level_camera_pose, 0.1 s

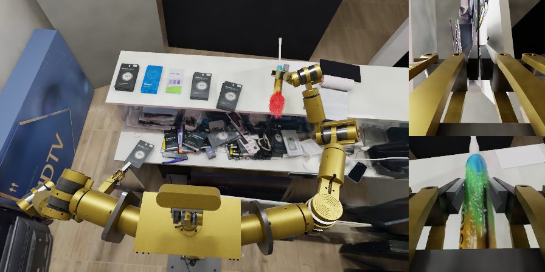R 432 1002 898, 15 70 70, 98 0 -21, 32. L -437 1401 508, 52 17 84, -9 99 -15, 3. Camera 1464, 2 89 45, 100 -2 0
R608750474515570570598500479032 L391850377552517584491599485003

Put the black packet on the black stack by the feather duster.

R608750474515570570598500479000 L393850378551516585492599487000
